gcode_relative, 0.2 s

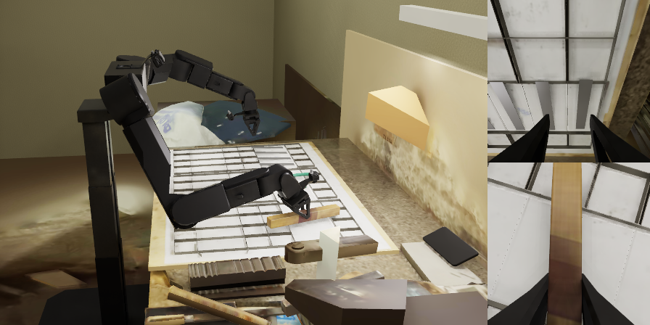R 541 -233 35, 51 13 -85, 27 -96 1, 30. L 491 507 89, 13 -1 -99, 2 100 -1, 43. Camera 129 -1758 781, 13 93 -34, 99 -14 0

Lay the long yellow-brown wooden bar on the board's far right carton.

T1 G91 G1 X4.7 Y-1.6 Z-2.8 A0.0 B0.0 C0.0 S0.0
T2 G91 G1 X0.0 Y0.0 Z0.0 A0.0 B0.0 C0.0 S43.7
